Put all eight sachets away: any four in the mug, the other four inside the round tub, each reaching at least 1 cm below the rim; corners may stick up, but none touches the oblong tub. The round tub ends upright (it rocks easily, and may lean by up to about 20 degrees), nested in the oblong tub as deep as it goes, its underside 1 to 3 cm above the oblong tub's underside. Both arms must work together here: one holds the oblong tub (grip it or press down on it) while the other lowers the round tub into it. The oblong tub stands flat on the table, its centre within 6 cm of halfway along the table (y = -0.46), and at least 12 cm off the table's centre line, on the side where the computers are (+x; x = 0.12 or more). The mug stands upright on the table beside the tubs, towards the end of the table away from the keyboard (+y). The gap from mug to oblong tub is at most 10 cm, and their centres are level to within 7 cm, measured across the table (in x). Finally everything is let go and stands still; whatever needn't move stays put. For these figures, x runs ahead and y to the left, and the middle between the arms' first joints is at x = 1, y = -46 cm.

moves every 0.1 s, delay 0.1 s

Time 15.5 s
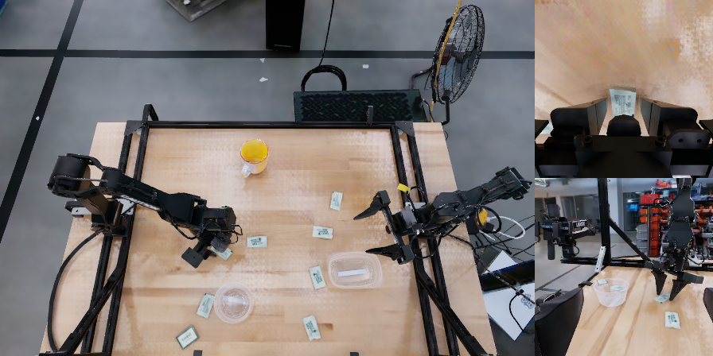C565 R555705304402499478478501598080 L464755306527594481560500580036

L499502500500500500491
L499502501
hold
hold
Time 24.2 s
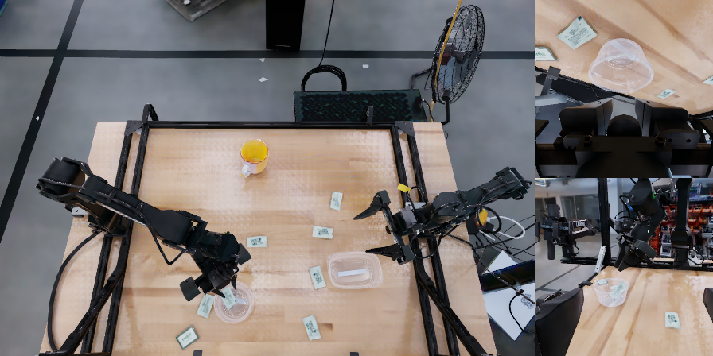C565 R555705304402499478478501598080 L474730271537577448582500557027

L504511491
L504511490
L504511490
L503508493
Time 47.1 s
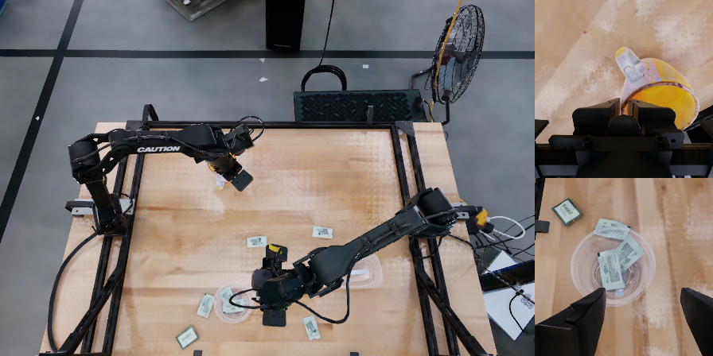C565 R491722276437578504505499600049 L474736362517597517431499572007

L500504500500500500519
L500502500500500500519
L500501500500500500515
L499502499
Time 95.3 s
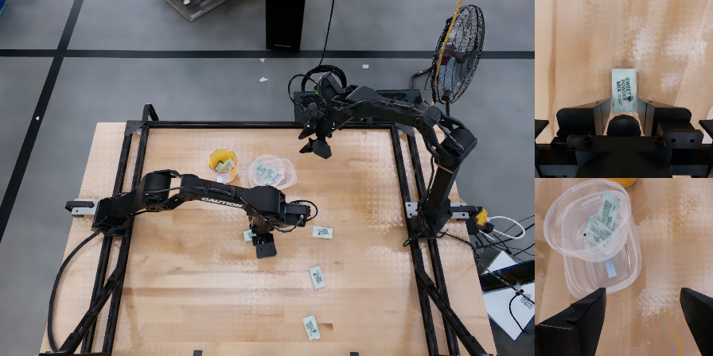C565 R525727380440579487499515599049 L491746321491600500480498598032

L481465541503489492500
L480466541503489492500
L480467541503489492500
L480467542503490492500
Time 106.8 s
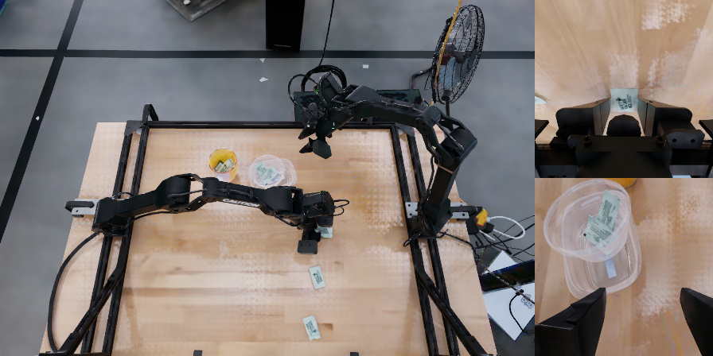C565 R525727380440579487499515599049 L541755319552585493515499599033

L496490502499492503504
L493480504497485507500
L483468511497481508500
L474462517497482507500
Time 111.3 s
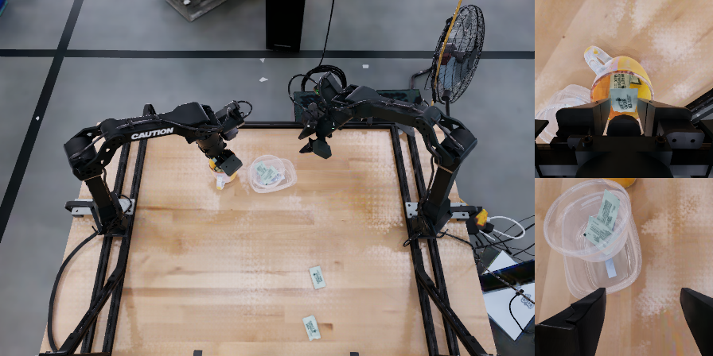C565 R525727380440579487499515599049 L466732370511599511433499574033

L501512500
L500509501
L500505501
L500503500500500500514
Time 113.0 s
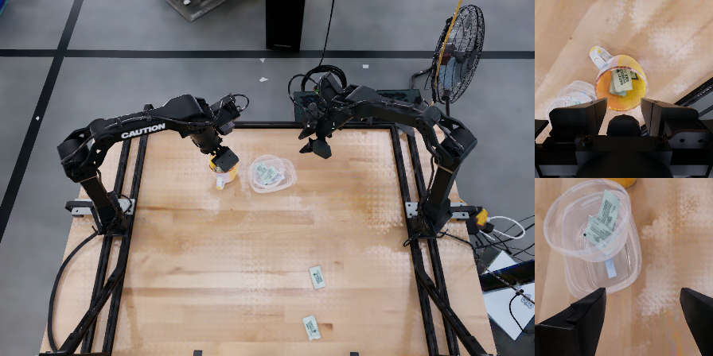C565 R525727380440579487499515599049 L461718366512599512434499575048

L459468476
L459468476
L459468476
L476481486
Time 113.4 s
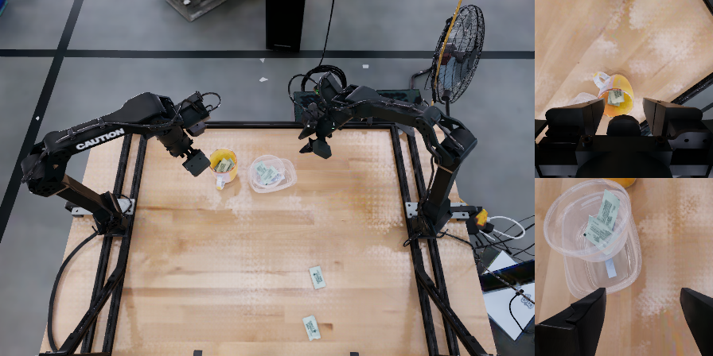C565 R525727380440579487499515599049 L445705357512599512434499575049

L492493495
hold
hold
hold
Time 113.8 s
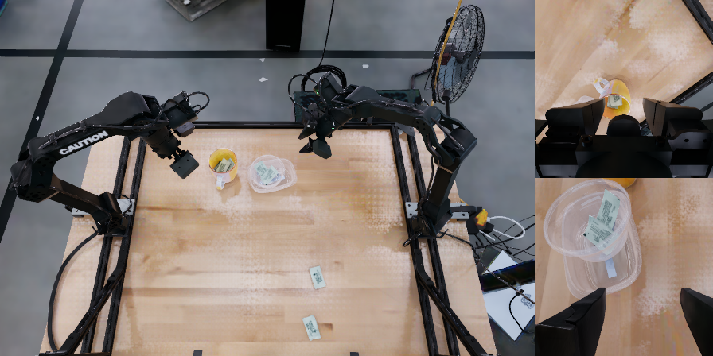C565 R525727380440579487499515599049 L443703356512599512434499575049

R502493490502492499500
R503486479505484498500
R503482475507480498500
R503483475506481498500
R502490486504489498500
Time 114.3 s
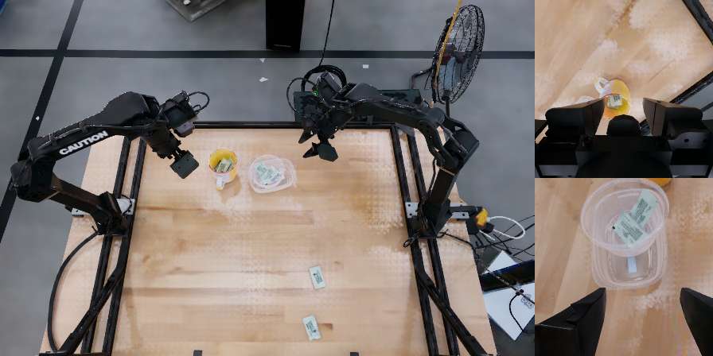C565 R526721371446581479476509597049 L443703356512599512434499575049

R500496495502496499500
hold
hold
hold
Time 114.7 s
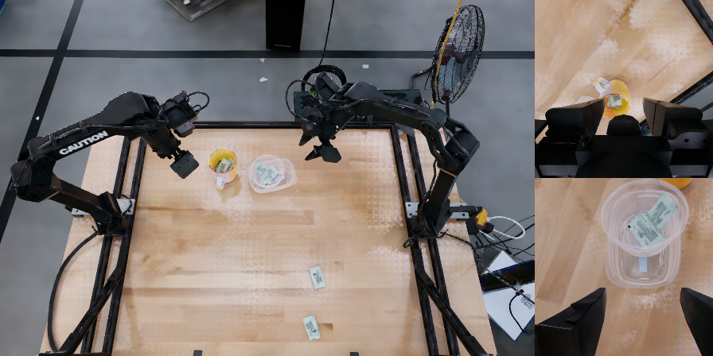C565 R525720370447582478472507596049 L443703356512599512434499575049

R498502497500499500500
R494507486502493499500
R489514469504486497500
R485520453506479495500
R486525440508473494500
R488528429510468494500
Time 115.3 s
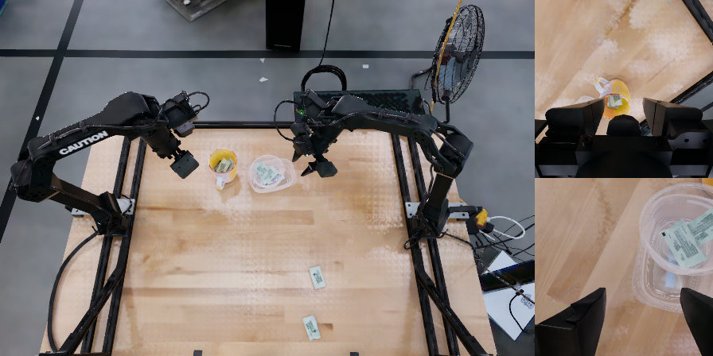C565 R520727353459587471448503585049 L443703356512599512434499575049

R494531422511464494500
R501532419512462495500
R510532419512460495500
R517531421512460496500
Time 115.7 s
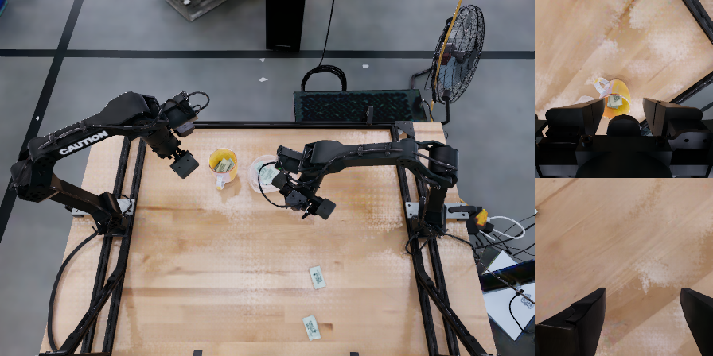C565 R519739322482593470412498547049 L443703356512599512434499575049

R522529427511461497500
R527526436511464498500
R527521447509468498500
R525518458508473498500
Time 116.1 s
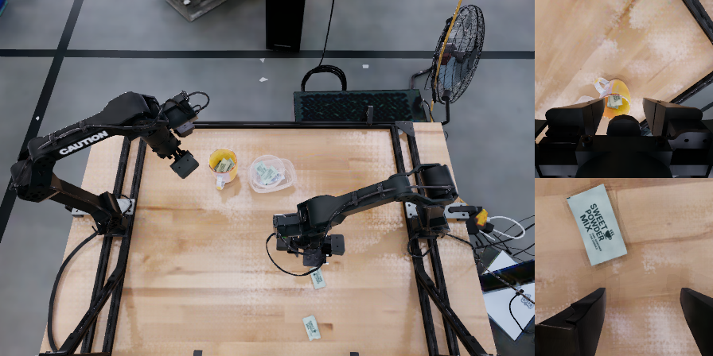C565 R529749295499598478400498496049 L443703356512599512434499575049

R520513470506480499500
R513508484504488500500
R506503494501495500500
hold
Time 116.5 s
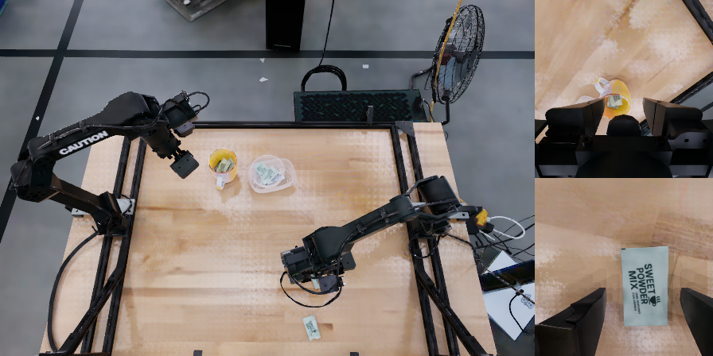C565 R534752287504599484403500477049 L443703356512599512434499575049

hold
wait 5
R500503500
R500505500
R499505500
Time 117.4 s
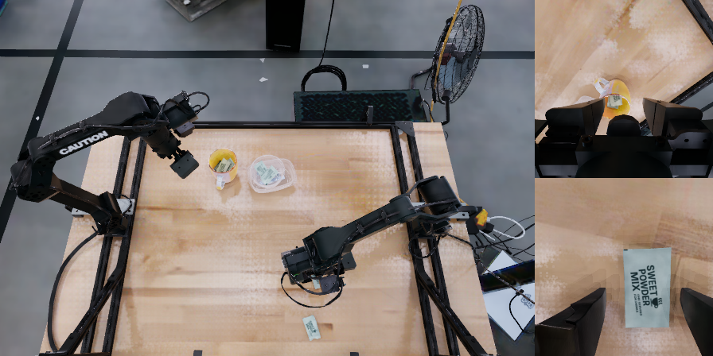C565 R534753287504599484403500477049 L443703356512599512434499575049

R500505500
R499505500
R499505500
R500506500
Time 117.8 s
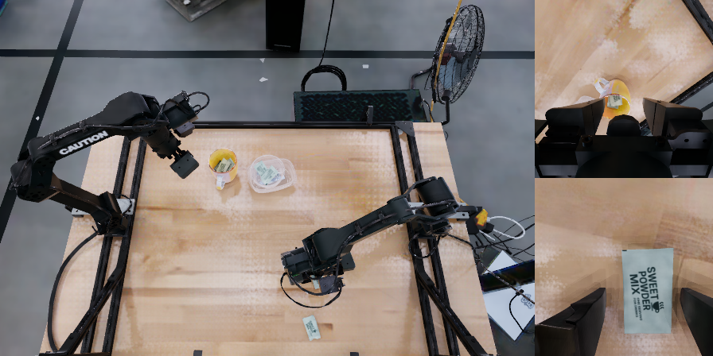C565 R534755287504599484403500477049 L443703356512599512434499575049

R500506500
R500500500
R500500500
hold
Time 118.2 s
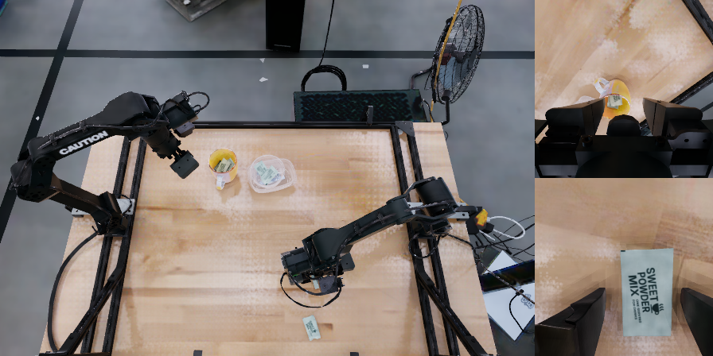C565 R534755287504599484403500477049 L443703356512599512434499575049

hold
R500502500500500500488
R500502500500500500488
R501502500500500500481
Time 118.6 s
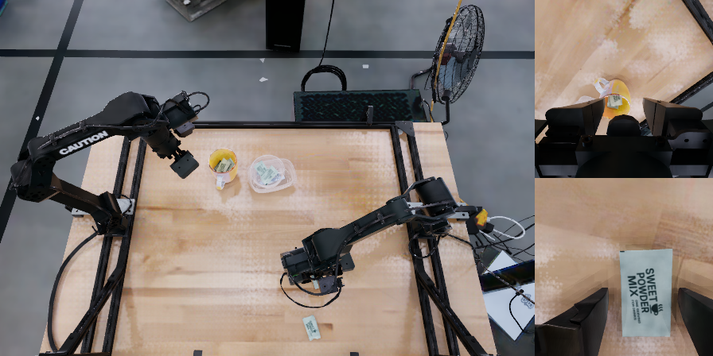C565 R534755287504598483403500477040 L443703356512599512434499575049

R499498499500500501487
R501500500501500500492
R500501500500500500495
R500501500500500500495
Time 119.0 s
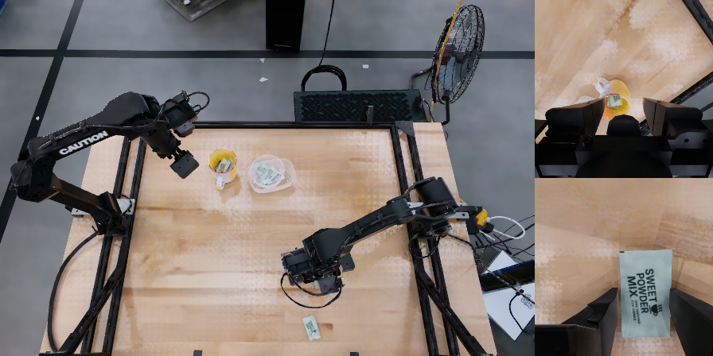C565 R534755287503599483403499476032 L443703356512599512434499575049

R500501501500500500495
R500489502499509500505
R500478503498517500500
R498460506497521501500
R497450508497520501500
R496444510497520502500
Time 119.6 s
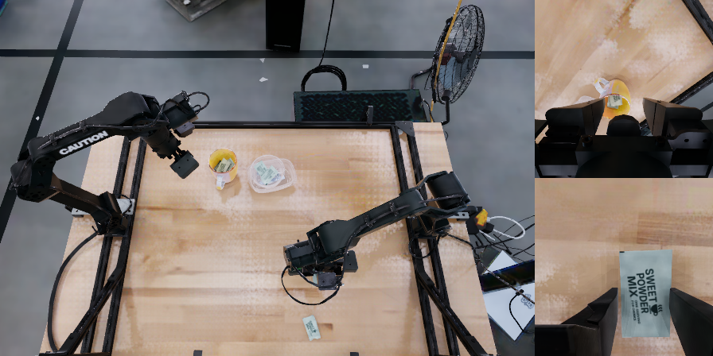C565 R533742289497598481400497501032 L443703356512599512434499575049

R496445511497521501500
R497467507499512501500
R499489502500504500500
hold
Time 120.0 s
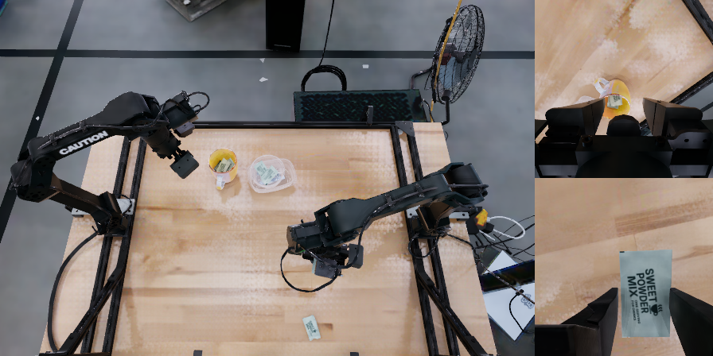C565 R532728292493598480402497519032 L443703356512599512434499575049

hold
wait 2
R493499506500503500500
R477498520499513501500
R457497542497525501500
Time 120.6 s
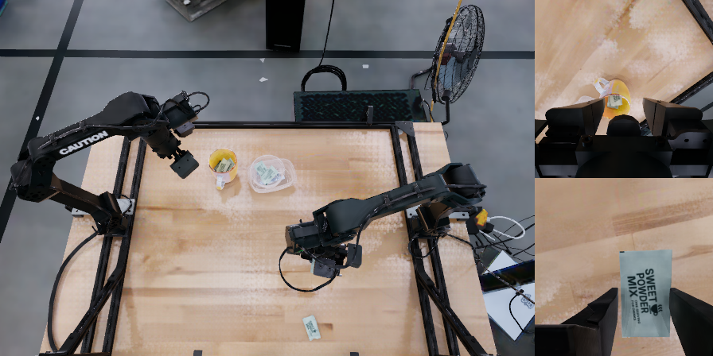C565 R529727295491598480403496525032 L443703356512599512434499575049

R443497567495536502500
R439497589495542502500
R446500604495545503500
R459502611495544503500
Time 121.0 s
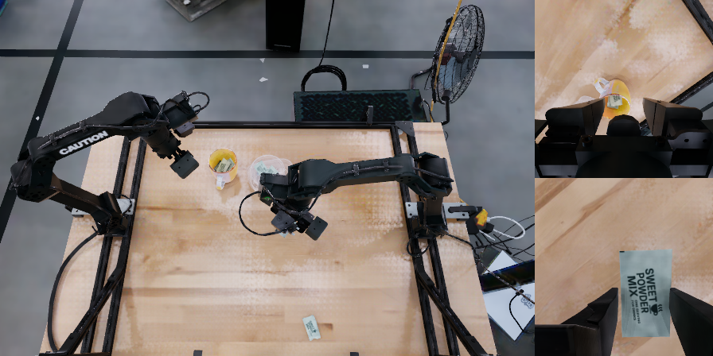C565 R507727328478596484432497573032 L443703356512599512434499575049

R474504606495539503500
R487503587495530503500
R494502554497519502500
R498501521499508501500
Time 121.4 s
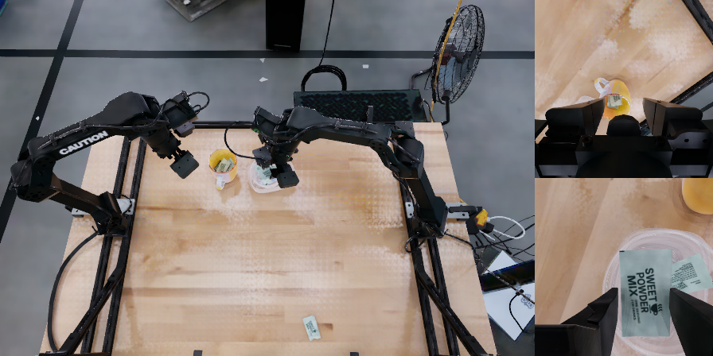C565 R500729363468594491470500596032 L443703356512599512434499575049

R499501503
hold
hold
hold
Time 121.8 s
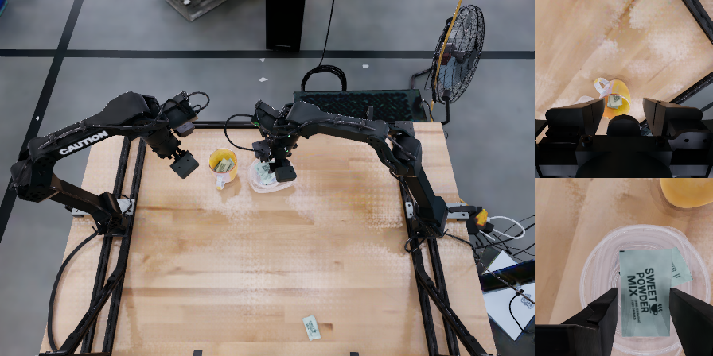C565 R500730363468594491471500596032 L443703356512599512434499575049

R500506500
R500512500
R500515500
R500515500
R500515500
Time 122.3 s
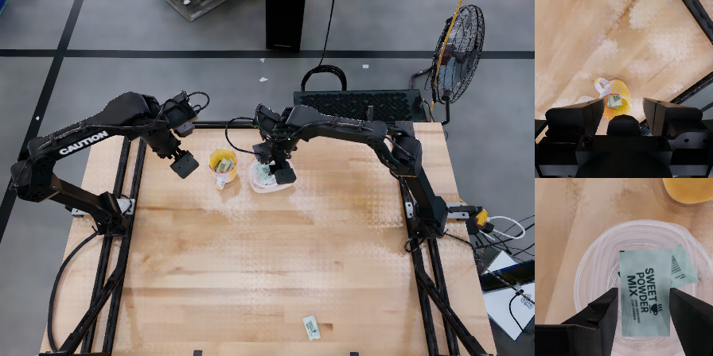C565 R500734363468594491471499596032 L443703356512599512434499575049

R500516500
R499515501
R500511500
R500507499
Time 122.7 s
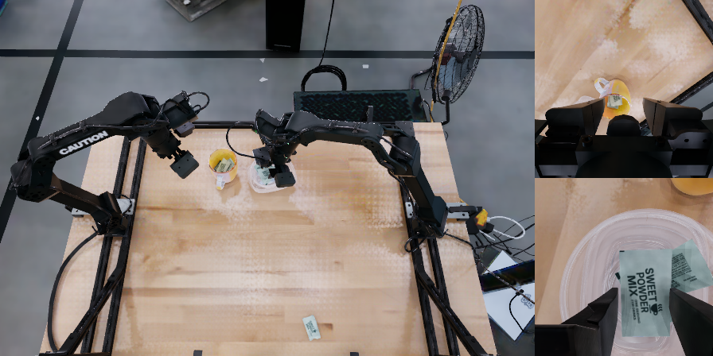C565 R500740363468594491471499596032 L443703356512599512434499575049

R501506500
R500504500500500500514
R500502500500500500507
hold
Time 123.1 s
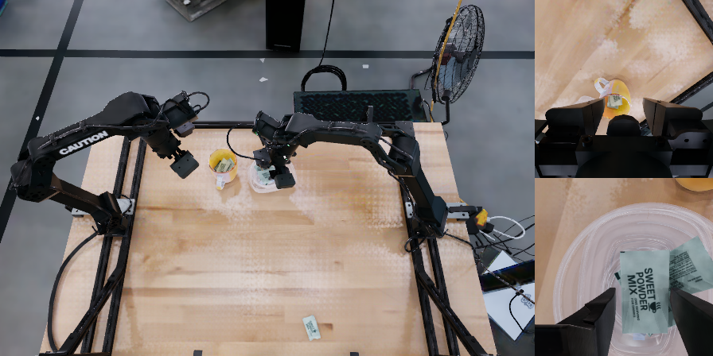C565 R500741363468594491471499596042 L443703356512599512434499575049

hold
hold
hold
hold
R501476500500500500510
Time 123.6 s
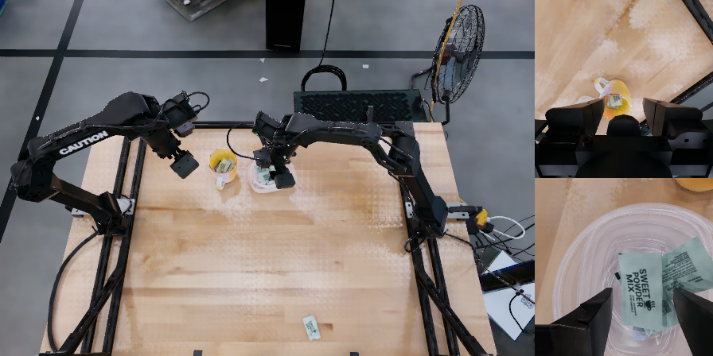C565 R500741363468594491471499596040 L443703356512599512434499575049

R502453499500500500510
R501463499500500500507
R500487500
R500502500
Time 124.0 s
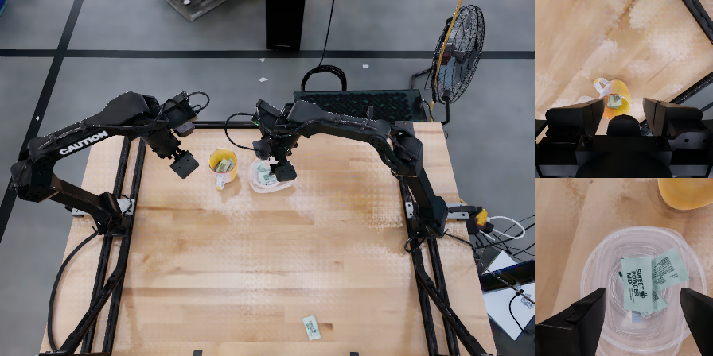C565 R500729363468594491471499596049 L443703356512599512434499575049

hold
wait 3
R499501494500498500500
R495504479501492499500
R491509457502484498500
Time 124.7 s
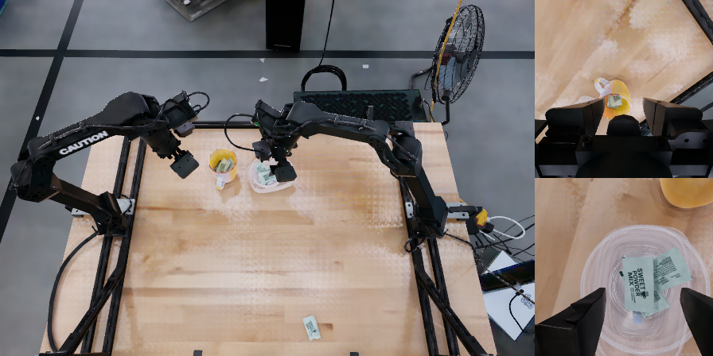C565 R499730360469595490468499595049 L443703356512599512434499575049

R489511435502477498500
R493515418503471497500
R499516405504467497500
R506518397505463497500
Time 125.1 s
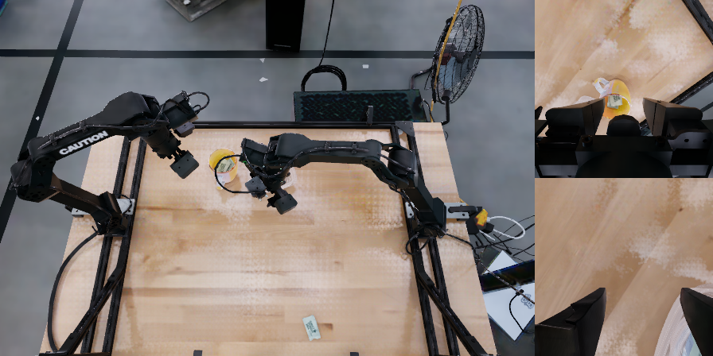C565 R496735330477596483435498576049 L443703356512599512434499575049

R516519393505461497500
R527519393505459498500
R538519398504459498500
R545518407504461498500
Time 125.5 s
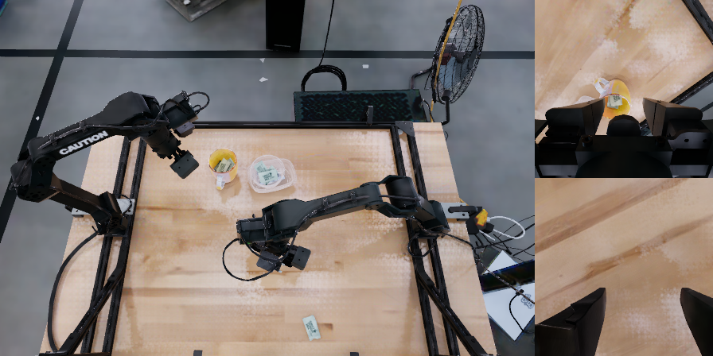C565 R505742287491598480404497528049 L443703356512599512434499575049

R548517419504464498500
R548515432504468499500
R543512447503474499500
R534509463502481499500
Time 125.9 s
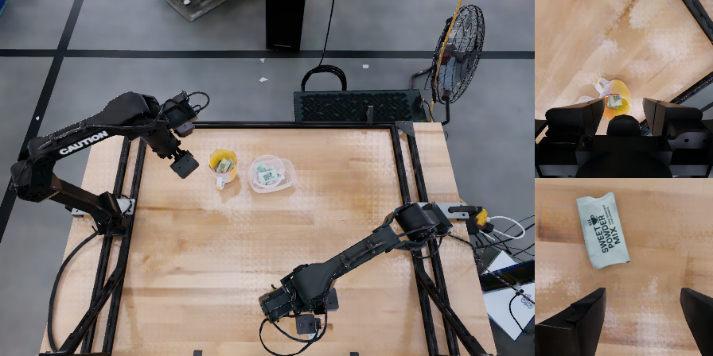C565 R523748259502598483401499483049 L443703356512599512434499575049

R521505479501488500500
R508502493501495500500
hold
hold
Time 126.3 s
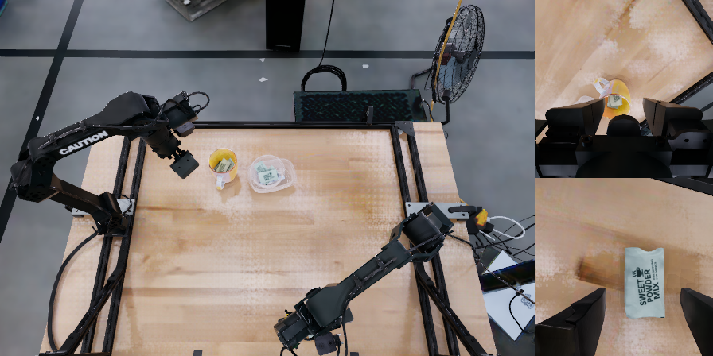C565 R528749254504599484404500473049 L443703356512599512434499575049

hold
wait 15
R500504499
R500511499
R500513500
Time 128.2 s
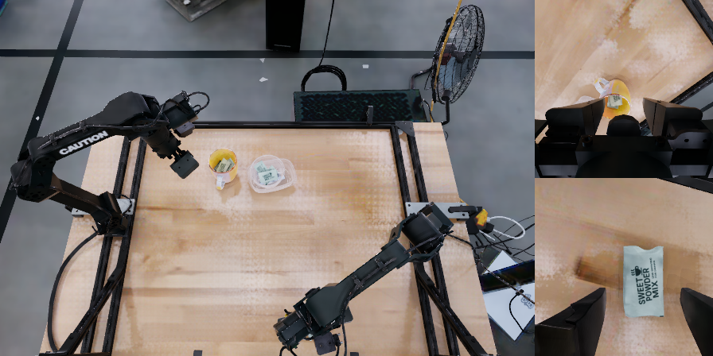C565 R528750254504599484404500473049 L443703356512599512434499575049

R500507501
R500502501
hold
hold
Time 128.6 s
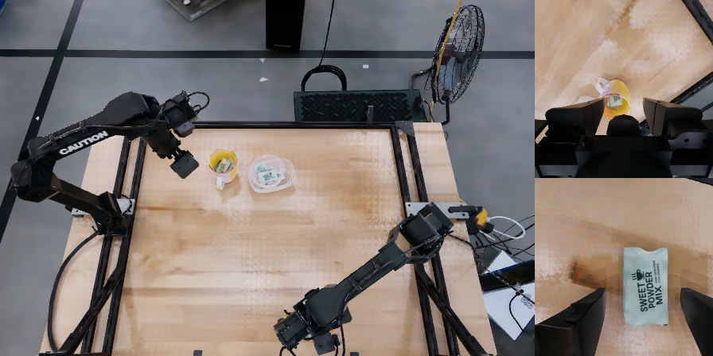C565 R528752254504599484404500473049 L443703356512599512434499575049

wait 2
R500502500
R500504499
R500506500
R500506500
R500506501
R500506501
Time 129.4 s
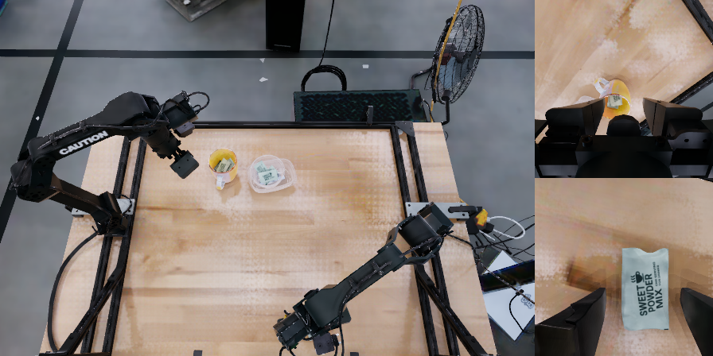C565 R528754254504599484404500473049 L443703356512599512434499575049

R500506500
R500506500
R501506500
R500500500
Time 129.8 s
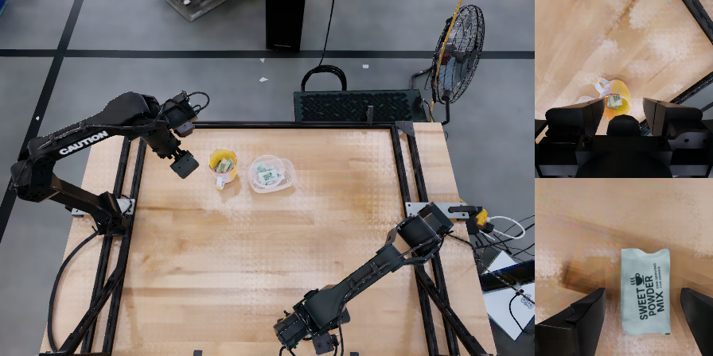C565 R527755254504599484404499473050 L443703356512599512434499575049

R500500500
hold
hold
R501502500500500500488
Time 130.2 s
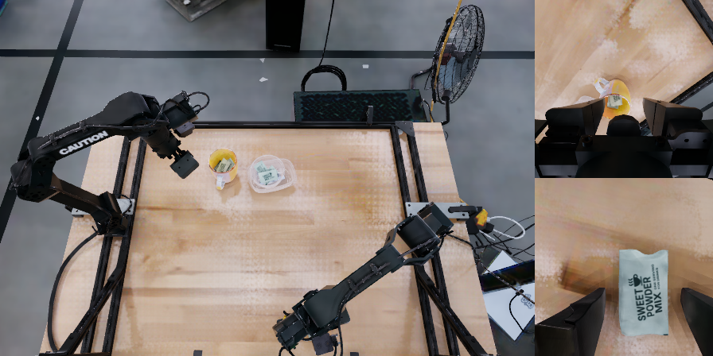C565 R527755254504599484404500473050 L443703356512599512434499575049

R500503500500500500488
R500502501500500500481
R499497500499500501487
R501500500500500500492
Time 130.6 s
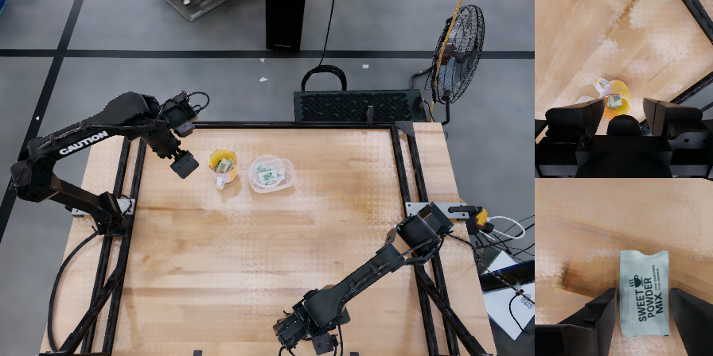C565 R527755253504599483404499473033 L443703356512599512434499575049

R501501500500500500494
R500500500500500500495
R500501501500500500495
R500495502500504500505
R499490505499509500500
R498487506499512501500
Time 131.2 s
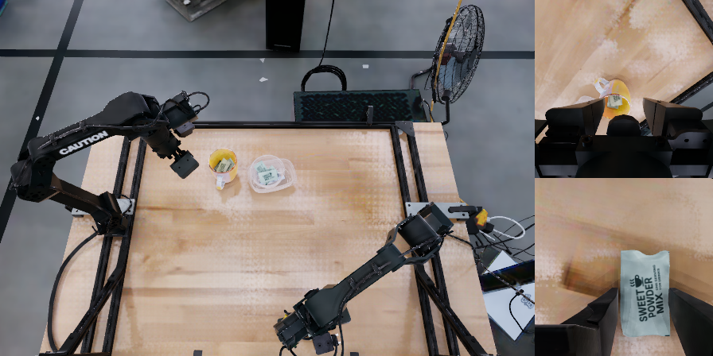C565 R528754255503599484402500478033 L443703356512599512434499575049

R498487506499511501500
R496480514498514501500
R494474522498518501500
R493473528498521501500
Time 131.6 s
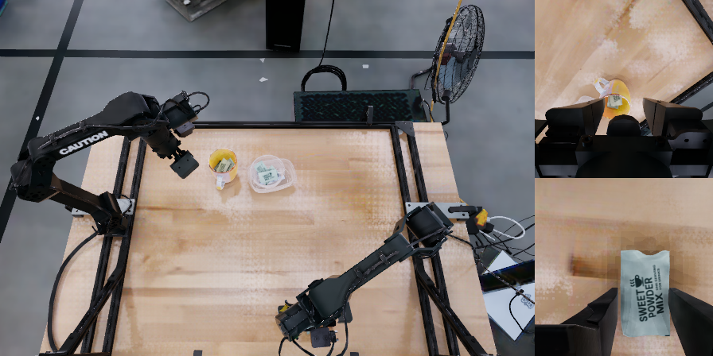C565 R526746260498598482400498498033 L443703356512599512434499575049

R492474529498521501500
R492475529497520501500
R492476530497520502500
R495485518499512501500
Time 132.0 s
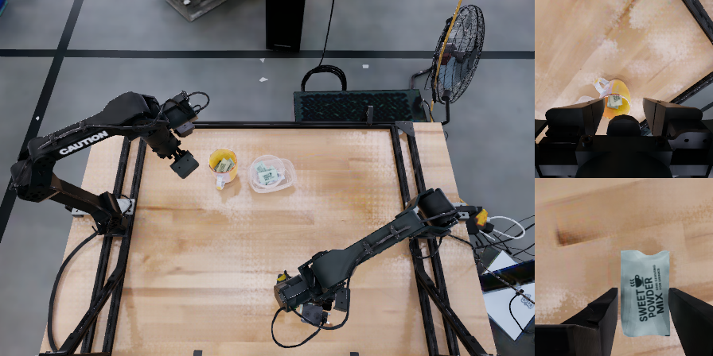C565 R523736272491598481404496527033 L443703356512599512434499575049

R499495506500504500500
hold
hold
hold
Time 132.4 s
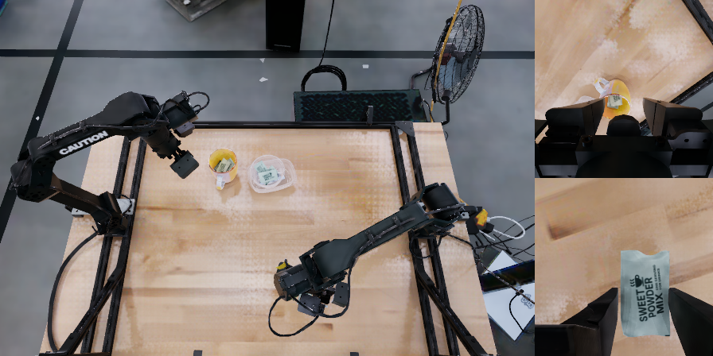C565 R523735273490598482405496530033 L443703356512599512434499575049

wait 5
R496499504500503501500
R484498517499510501500
R471497538498520501500
R461495558498530501500
R457494576497537501500
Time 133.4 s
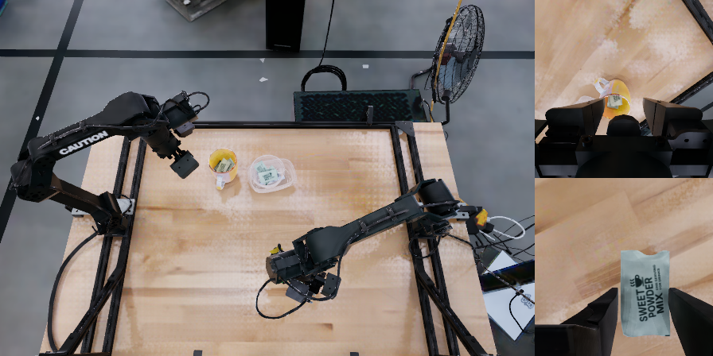C565 R513734286484597483415495552033 L443703356512599512434499575049

R458493590496542502500
R464493602496544502500
R472492607496544503500
R484492608496543503500
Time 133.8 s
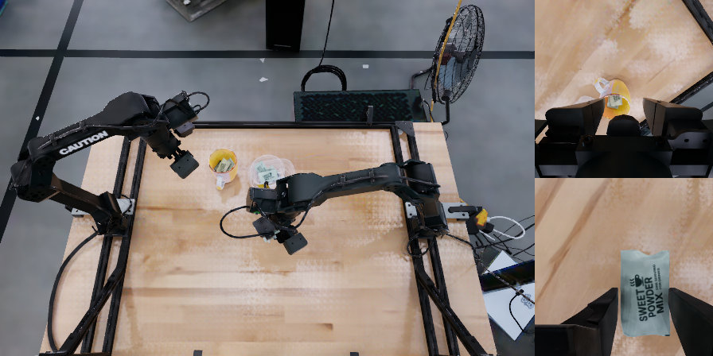C565 R500731325473596492460496592033 L443703356512599512434499575049

R494493600496540504500
R501495586497534503500
R505496565498525503500
R505497540499515502500
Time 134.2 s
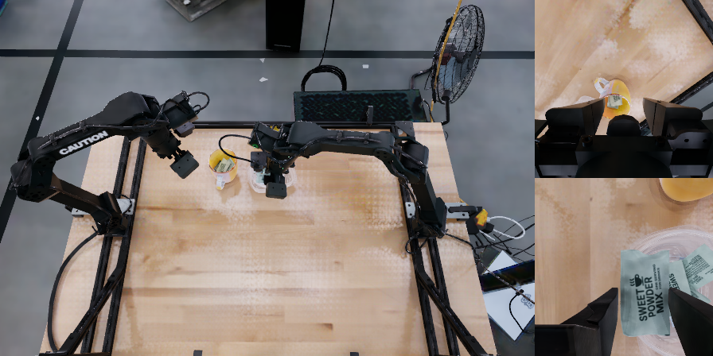C565 R500729359467595503507499600033 L443703356512599512434499575049

R503500516499506500500
R500500503
hold
hold
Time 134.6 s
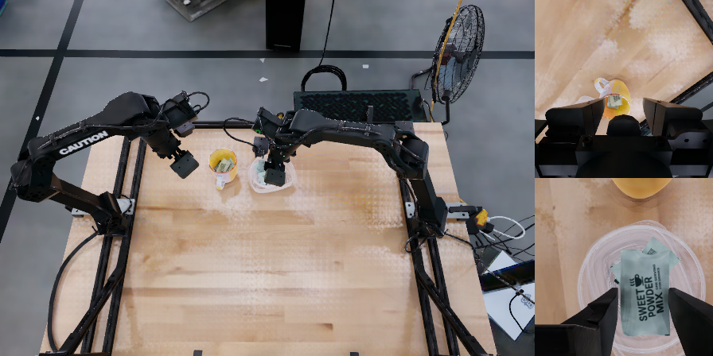C565 R500729363467594505512499599033 L443703356512599512434499575049

hold
R500506500
R499512500
R499516500
R500516500
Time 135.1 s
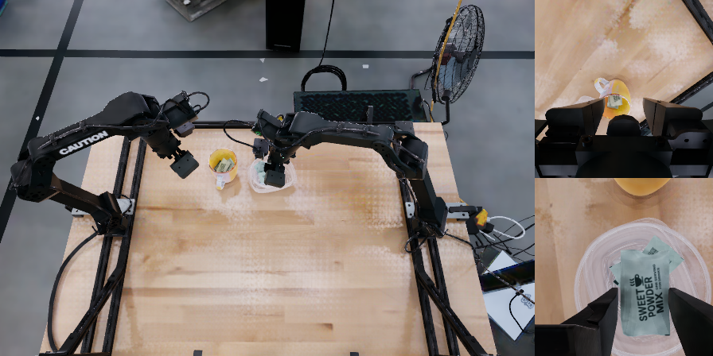C565 R500733363467594504512500599033 L443703356512599512434499575049

R500515500
R500515501
R499514501
R500511501
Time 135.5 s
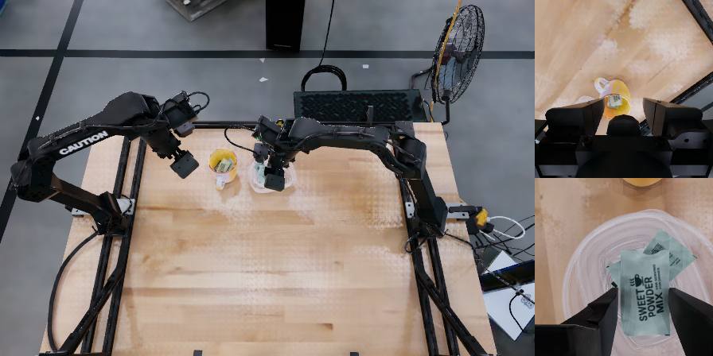C565 R500739363467594505512499599033 L443703356512599512434499575049

R500508500
R500503500500500500514
R500501500500500500507
hold
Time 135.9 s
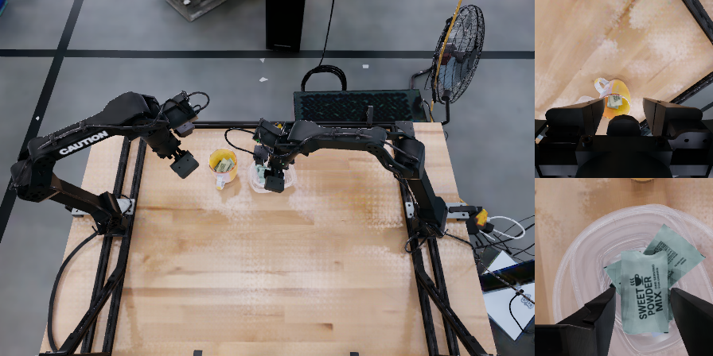C565 R500740363467594505512499599042 L443703356512599512434499575049

hold
hold
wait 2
R500477499
R501455499
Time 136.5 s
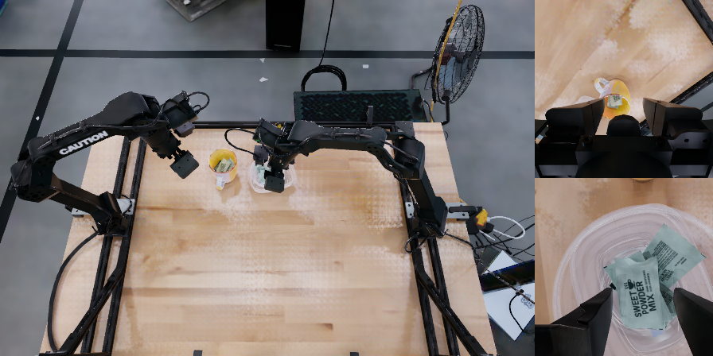C565 R500738363467594504512500599040 L443703356512599512434499575049

R519451494500500501510
R536462488500501501510
R544469485500501500507
R544469485
